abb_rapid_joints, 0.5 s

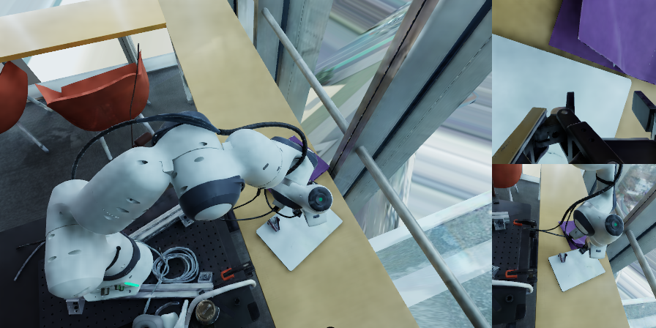R joints -2 49 5 -105 51 157 2, 646 57 81, 19 37 -91, 72 58 38, 60. Camera 290 -291 1107, 17 48 -86, 94 -33 0
MoveAbsJ [-2.1,49.0,4.9,-104.9,50.9,157.5,2.4], vmax, fine, tool0;
g_MoveTo 60.1;

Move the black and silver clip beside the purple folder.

MoveAbsJ [25.5,41.3,-20.7,-125.0,43.2,159.3,48.7], vmax, fine, tool0;
g_MoveTo 59.7;
